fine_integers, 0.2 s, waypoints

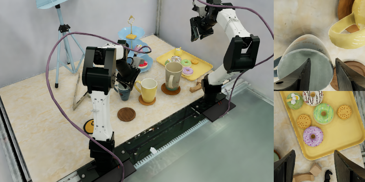R 228 -406 244, 68 -18 -71, -25 -97 0, 52. L 261 12 83, 4 -43 -90, -96 -25 8, 33. Camera -439 467 797, 61 -44 -66, -59 -81 0
22812,-40579,24407,27888,-3599,11572,5213,26101,1163,8281,22135,-16759,4274,3329

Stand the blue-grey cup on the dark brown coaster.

22799,-40554,24433,27888,-3587,11574,5214,25573,1219,7538,22284,-16786,4134,3408
